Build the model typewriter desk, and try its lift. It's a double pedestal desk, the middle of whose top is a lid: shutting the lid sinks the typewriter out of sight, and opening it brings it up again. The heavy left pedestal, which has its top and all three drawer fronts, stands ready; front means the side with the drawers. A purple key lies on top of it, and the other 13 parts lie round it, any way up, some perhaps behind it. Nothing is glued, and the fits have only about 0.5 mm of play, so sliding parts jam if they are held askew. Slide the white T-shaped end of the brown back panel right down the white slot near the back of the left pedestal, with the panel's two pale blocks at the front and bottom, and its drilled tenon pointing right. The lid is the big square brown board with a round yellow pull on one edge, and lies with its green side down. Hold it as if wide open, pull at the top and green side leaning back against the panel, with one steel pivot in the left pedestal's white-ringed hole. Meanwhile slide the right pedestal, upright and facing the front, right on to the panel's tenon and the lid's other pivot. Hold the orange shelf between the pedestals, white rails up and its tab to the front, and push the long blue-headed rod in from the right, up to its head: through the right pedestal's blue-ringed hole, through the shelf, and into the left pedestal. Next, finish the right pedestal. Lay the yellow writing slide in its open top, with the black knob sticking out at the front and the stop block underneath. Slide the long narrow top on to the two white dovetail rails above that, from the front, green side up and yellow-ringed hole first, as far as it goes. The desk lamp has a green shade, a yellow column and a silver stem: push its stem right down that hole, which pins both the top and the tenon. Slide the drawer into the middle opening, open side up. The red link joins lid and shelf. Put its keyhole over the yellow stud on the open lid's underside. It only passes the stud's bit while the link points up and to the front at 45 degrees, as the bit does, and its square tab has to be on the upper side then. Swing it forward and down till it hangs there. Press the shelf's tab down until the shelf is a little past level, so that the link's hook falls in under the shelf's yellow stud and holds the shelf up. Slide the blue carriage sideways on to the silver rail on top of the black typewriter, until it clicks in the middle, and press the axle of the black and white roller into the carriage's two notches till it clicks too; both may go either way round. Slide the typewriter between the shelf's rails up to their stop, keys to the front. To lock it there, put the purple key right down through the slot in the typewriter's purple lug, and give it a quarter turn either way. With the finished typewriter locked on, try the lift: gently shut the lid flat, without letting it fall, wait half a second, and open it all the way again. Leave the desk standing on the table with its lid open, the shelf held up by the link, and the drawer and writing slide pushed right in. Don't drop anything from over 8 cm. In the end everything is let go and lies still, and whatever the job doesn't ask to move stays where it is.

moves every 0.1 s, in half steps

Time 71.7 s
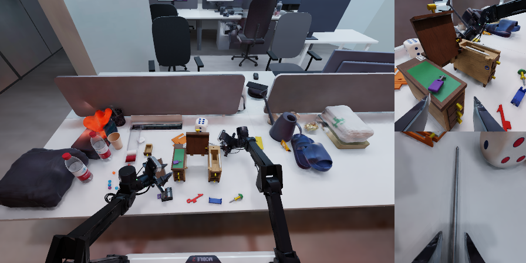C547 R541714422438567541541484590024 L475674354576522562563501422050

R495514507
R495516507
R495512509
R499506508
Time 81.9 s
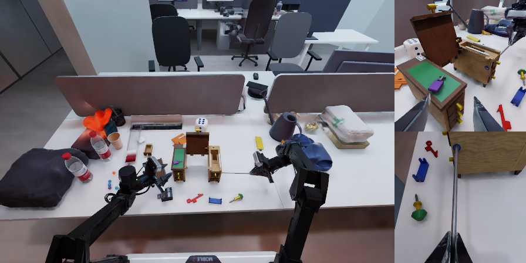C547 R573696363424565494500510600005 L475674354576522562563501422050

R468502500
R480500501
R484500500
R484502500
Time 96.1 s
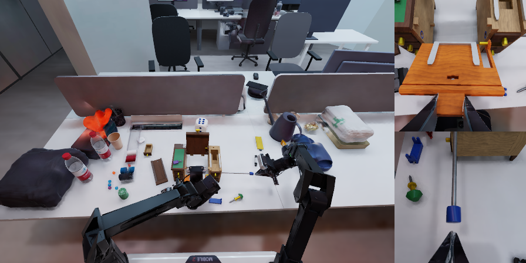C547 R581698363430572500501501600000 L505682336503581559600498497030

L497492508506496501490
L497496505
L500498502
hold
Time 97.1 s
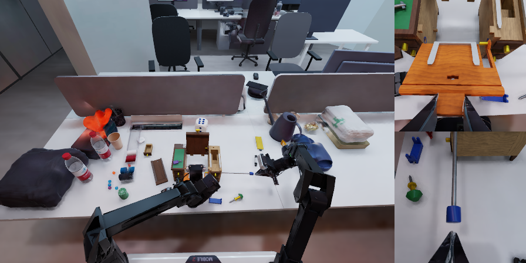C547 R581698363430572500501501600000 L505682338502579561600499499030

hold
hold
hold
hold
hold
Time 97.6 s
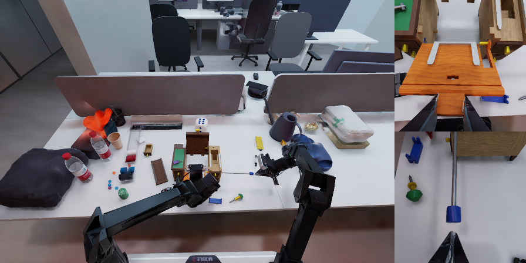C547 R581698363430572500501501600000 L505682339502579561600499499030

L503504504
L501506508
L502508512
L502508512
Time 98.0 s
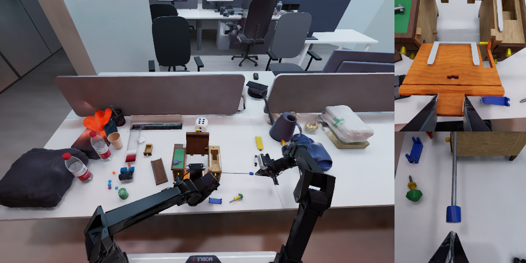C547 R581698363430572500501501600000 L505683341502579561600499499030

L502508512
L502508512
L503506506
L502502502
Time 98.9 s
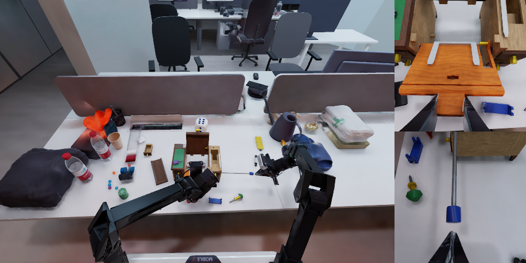C547 R581698363430572500501501600000 L505686346502579561600499499030

L502522542
L502522542
L502520542
L502510526
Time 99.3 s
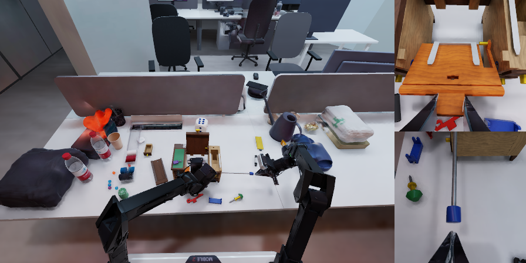C547 R581698363430572500501501600000 L505691353501579561600499499030

L501510522
L503510524
L503510522
L502506516
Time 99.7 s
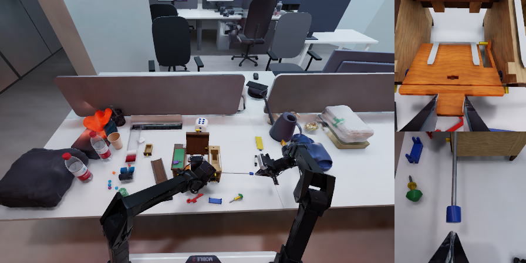C547 R581698363430572500501501600000 L505693357501579561600500499030

L502504516
L502502512
L502502512
L500504514
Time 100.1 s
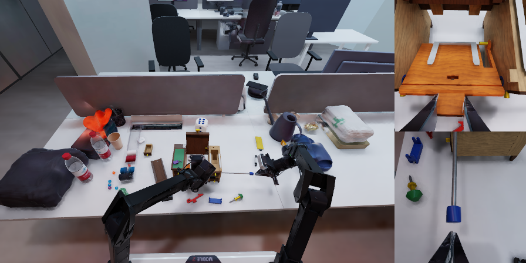C547 R581698363430572500501501600000 L505694359501579561600499499030

L500504512
L499504510
L500504512
L502504512
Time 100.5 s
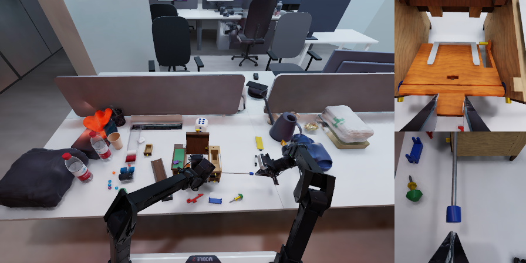C547 R581698363430572500501501600000 L505695361501579561600499499030

L501502506
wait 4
R494498499
R490498499
R486496500
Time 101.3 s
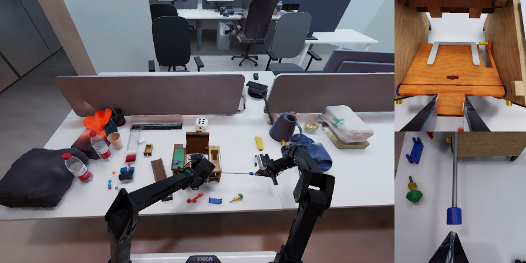C547 R581699362430572500501502600000 L505695361501579561600499499030

R486492500
R486490500
R484490502
R484490502
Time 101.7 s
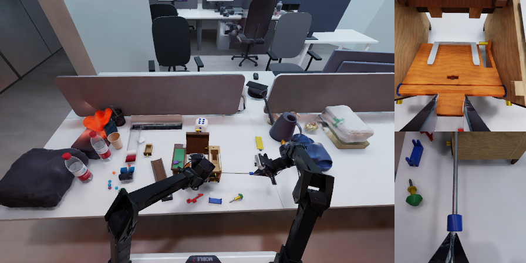C547 R578698362431572500501502600000 L505695361501579561600499499030

R482490500
R480490501
R480490501
R480492501
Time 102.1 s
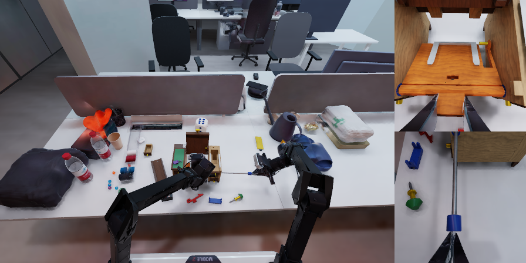C547 R577697362431573499501502600000 L505695361501579561600499499030

R478494501
R484494502
R484492502
R484492500
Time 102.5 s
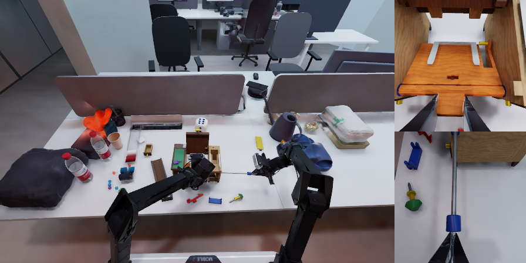C547 R576697362432573500502502600000 L505695361501579561600499499030

R484492500
R484492500
R486492500
R488492502
R502496502
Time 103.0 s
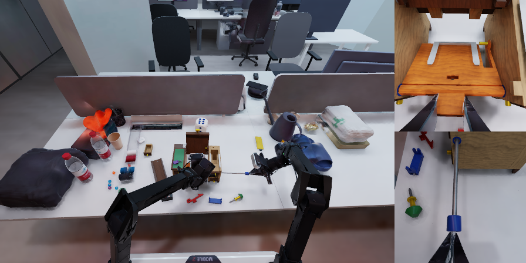C547 R573697362430572499500501600000 L505695362501579561600499499030

R506500501
R506500501
hold
hold
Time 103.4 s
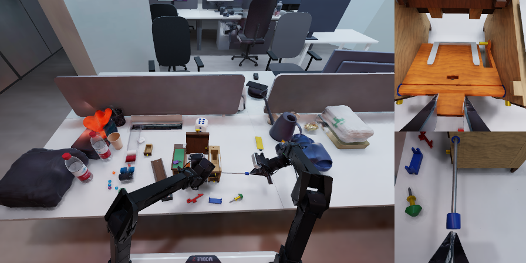C547 R574696363430572500501501600000 L505695362501579561600499499030

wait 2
R482502500
R464502499
R447500499
R444498502
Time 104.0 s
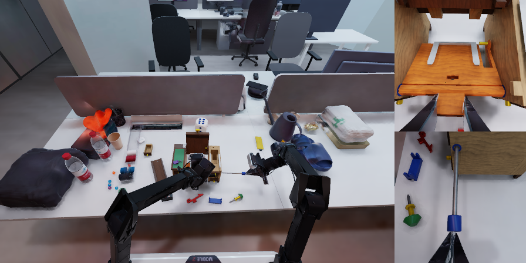C547 R567697362431572499500501600000 L505695362501579561600499499030

R444498504
R446498503
R446498503
R446498501
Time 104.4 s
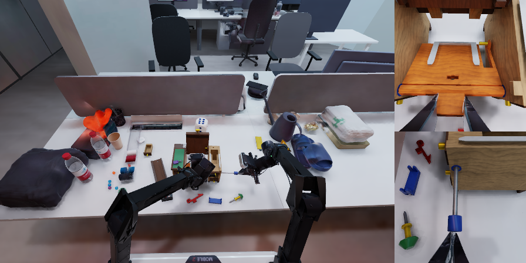C547 R558696362431572499501501600000 L505695362501579561600499499030

R446498501
R452498503
R464498503
R472500504
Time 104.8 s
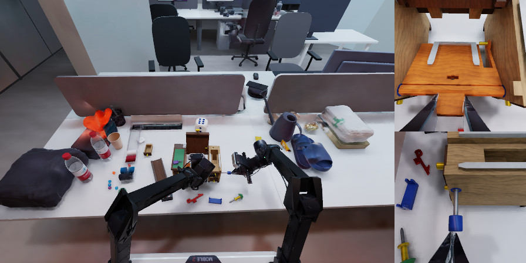C547 R550696362431572499501502600000 L505695361501579561600499499030

R474500502
R478500501
R482500502
R484500504
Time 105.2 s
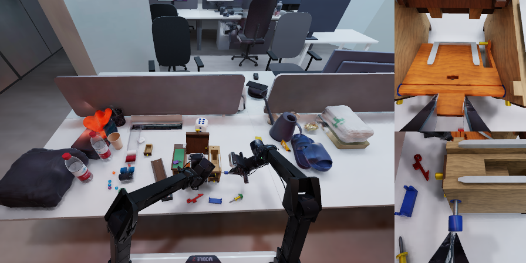C547 R546696362430572499501502600000 L505695361501579561600499499030

R486502502
R486502502
R486502502
R486500502
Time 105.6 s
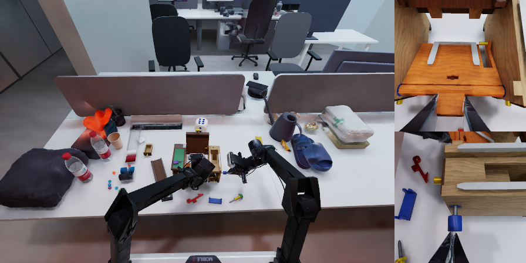C547 R544696363431572500502502600000 L505695361501579561600499499030

R488500502
R490500501
R492500501
R492498501
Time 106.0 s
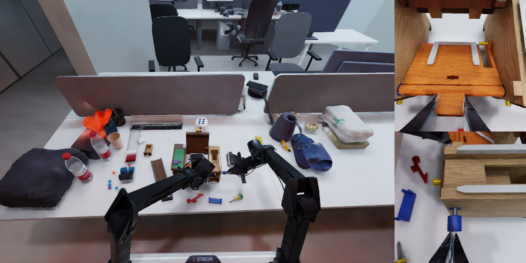C547 R544696363431573500502502600000 L505695361501579561600499499030

R494498501
R494500501
R496500501
R496498501
R496498501
R496498501
R496498501
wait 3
L500500500500500500514
L500500500500500500511
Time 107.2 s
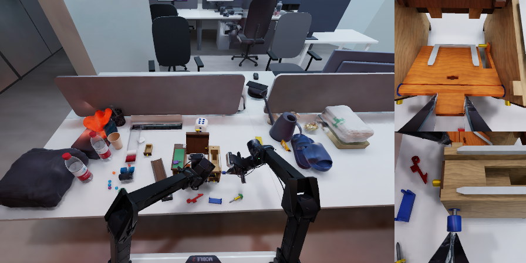C547 R543696363431573500501501600000 L505695361502579561600499499036

L500500500500500500508
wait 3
R498500498
R494502499498500498500
R488500500
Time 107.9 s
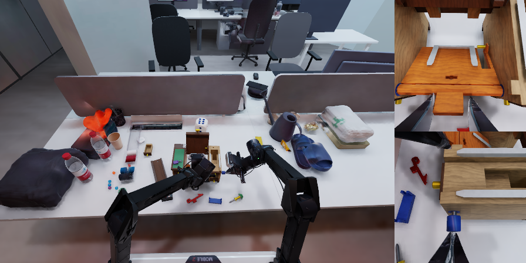C547 R542696363431573500501501600000 L505695361502579561600499498040

R484500500
R490502499
R494502501
R494502501
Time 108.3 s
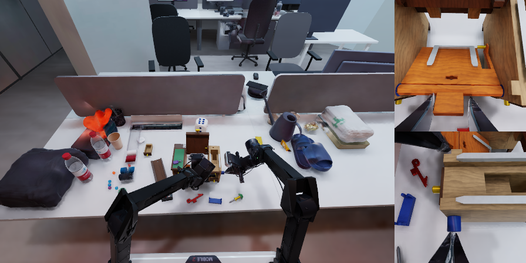C547 R542696363432573499501502600000 L505695361502579561600499499040

R494502501
R494502501
R494502501
R494502501
R494502501
R496502501
R494502501
R496502501
R496502501
R494502501
R516502500500502500500 L500484488
R540502501500504498500 L498468474
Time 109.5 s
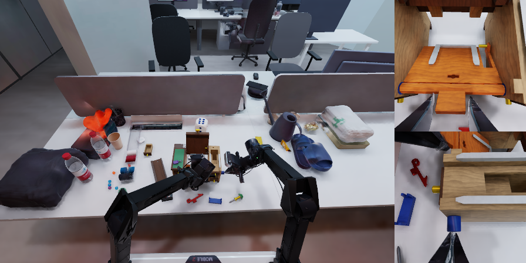C547 R542695363431572500501502600000 L505694360501580560600500499040

R559502506497518492500 L501454465499504496500
R576506508494530485500 L501450465499508492500
R585508517495540478514 L500458468496520486500
R588510524495544478506 L502466467495530480500
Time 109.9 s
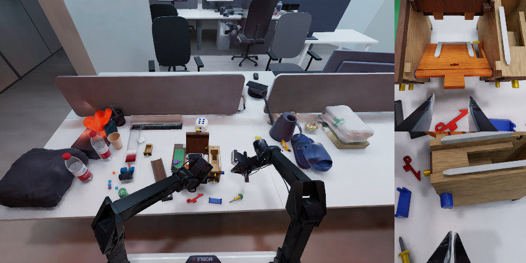C547 R551694365433574508517504599005 L504686354509580560600494492040

R589512532495548478500 L498468472497536476500
R590510536495548478500 L494462475500536474500
R588510538495548478507 L487462480506538473500
R590510538495550480507 L479464483510538472500
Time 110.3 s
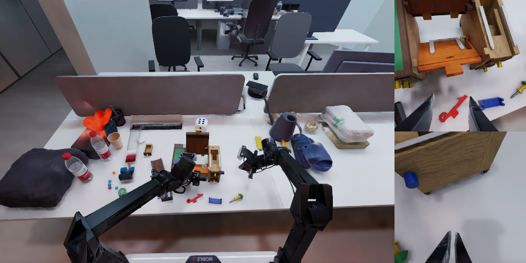C547 R562695371443579522541504591006 L500679350532576556594480473040

R590510540496550482509 L473468492517536474500
R589508542498550482505 L469470496523534475500
R589508546498550484507 L468474502529534476507
R590508550500552486500 L468476504533532477507
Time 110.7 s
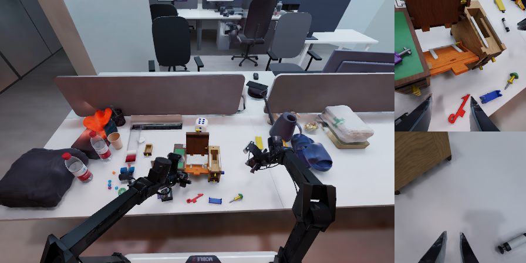C547 R573694378454581535564503577016 L491676349552563557585472455044

R590510550500552486506 L469480508536530481506
R590514550500552488500 L469482510540528484500
R588512553503552490506 L471482512543528488500
R590514554503554490505 L471482512545526490500
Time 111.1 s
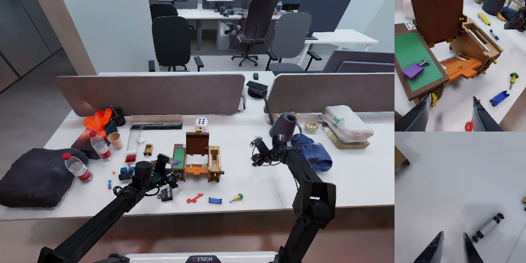C547 R584696387466581547582501558022 L482675351564546562576476439048

R590514554505554491507 L473484510546526494500
R590514554505554493505 L473486510546524496500
R589516556507554493500 L479486509544524498500
R587518557509554495500 L483490508540522501500
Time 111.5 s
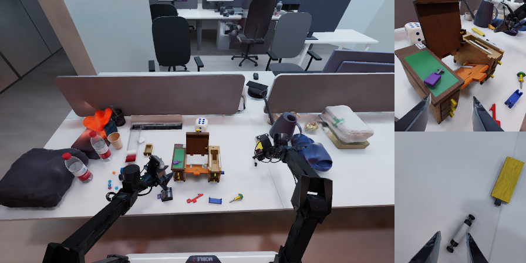C547 R592698395477580556593500537028 L476675353570532564569489429048

R582522553510552497500 L492490503531518502500
R577522548510546497500 L498490498522514501500
R568516537509540495500 L501492496514512500500
R559516530507534495500 L503494495508508499500
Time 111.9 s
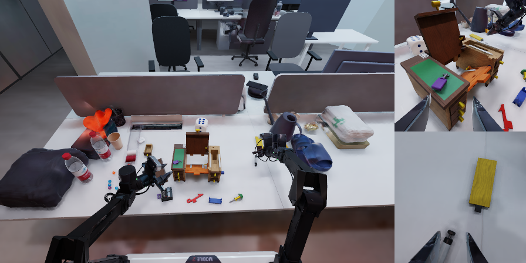C547 R599703404489576565599502515028 L474674354574524563565500424048

R554514525507530495500 L507496495506506499500
R549516519505526495500 L507496495504506499500
R547512516505524493500 L507496495504506499500
R546512512503522494500 L507496495502506498500
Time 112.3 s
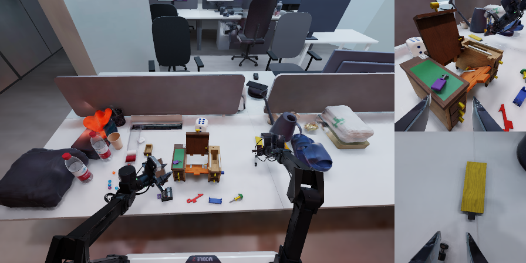C547 R601706408493573568600504506028 L474674354575523563564501423048

R543508506503520492500 L506498497
R541506506503520492500 L504498497
R541508506503520492500
R539516507503520494500
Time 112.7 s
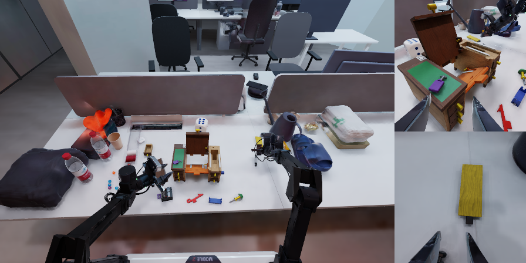C547 R602707410496572570600504502028 L474674354576522562563501422048

R541514504501518494500
R540508501501516492500
R538504497499514490500
R538500497501514490500
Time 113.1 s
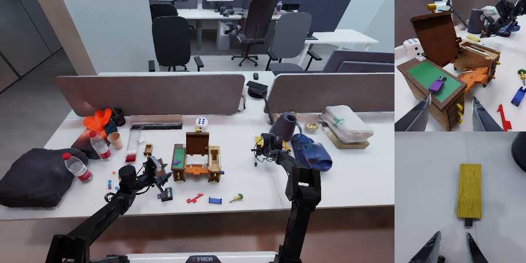C547 R602708410497571570600505500028 L474674354576522561563501422048

R538500495499512492500
R540502495499512492500
R530500496499510494500
R520500497499506494500
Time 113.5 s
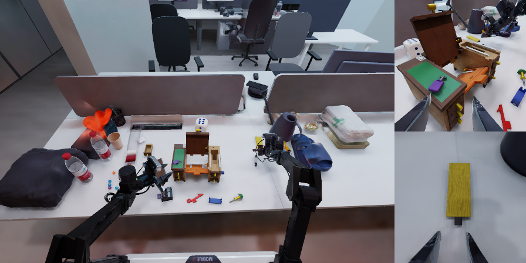C547 R606708410501571570600502496028 L474674354576522561563501422048

R508500499
hold
hold
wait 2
R501514508
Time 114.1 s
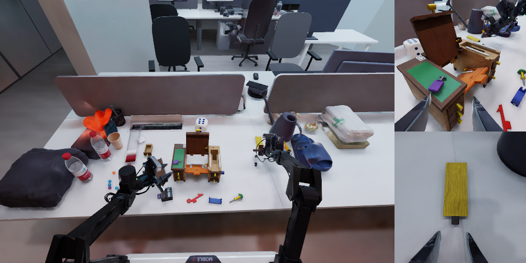C547 R607709410503571570600501495028 L474674354576522561563501422048

R500526516
R500528516
R500524514
R498516518
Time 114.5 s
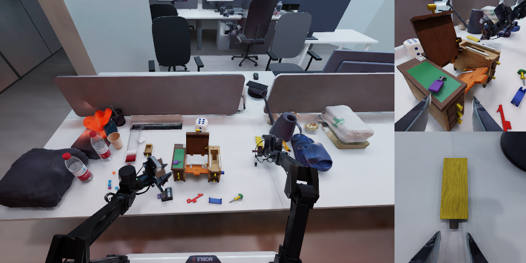C547 R607713412503572570600501495028 L474674354576522561563501422048

R498516516
R498516512502502500500
R500514512
R500512512
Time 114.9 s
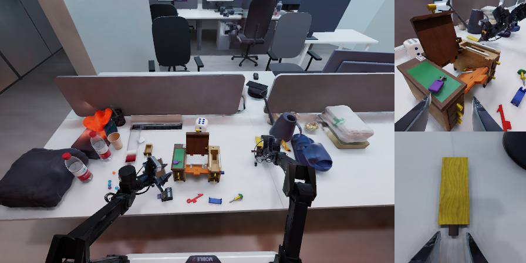C547 R607716414504571570600500494028 L474674354576522561563501422048

R500514512
R499512510
R499508508
R499502504
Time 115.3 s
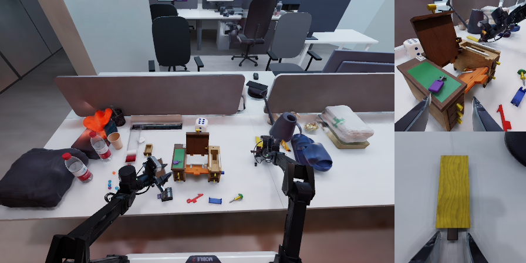C547 R607718415504571570600500494028 L474674354576522561563501422048

R499500504
R499502504
hold
hold
hold
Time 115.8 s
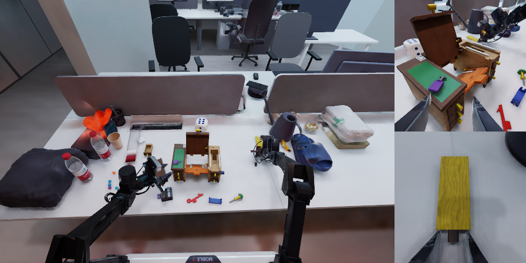C547 R607718415504571570600500494028 L474674354576522561563501422048

hold
hold
R500500500500500500472
R500500500500500500472
R500500500500500500484
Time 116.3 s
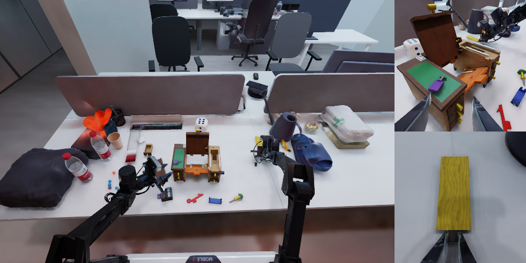C547 R607718415504571570600500494011 L474674354576522561563501422048

R500500500500500500489
R500500500500500500489
R500500500500500500489
R499480496
R499462494498504500490
R481438480496508503490
R464416471496510503490
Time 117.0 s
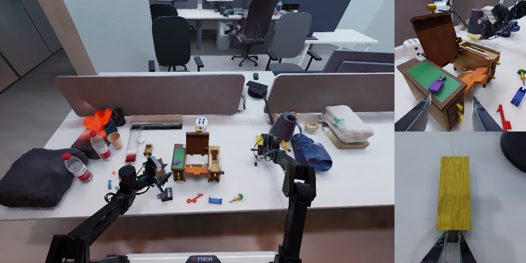C547 R606714414506572569600501491011 L474674354576522561563501422048

R439416454494508503490
R429428439491508505490
R435448438490508503490
R446460443492506503490
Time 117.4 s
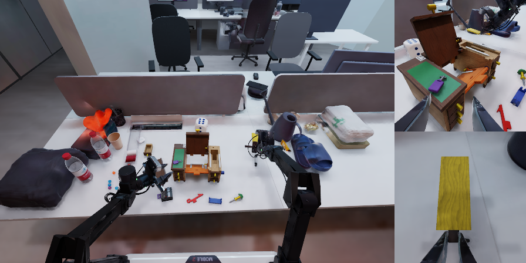C547 R592698405506574567599503488011 L474674354576522561563501422048

R452466448492506501490
R452468448494506501490
R449466449494504501490
R447468449494502501490
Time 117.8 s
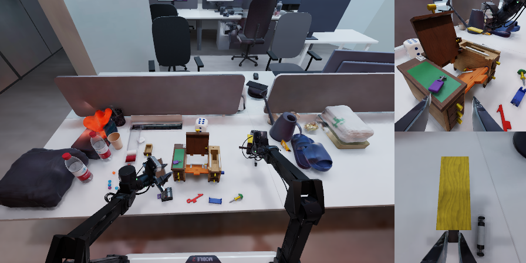C547 R581691397507576564599503486011 L474674354576522561563501422048

R449470449
R449472449
R449472449496502501490
R449474449
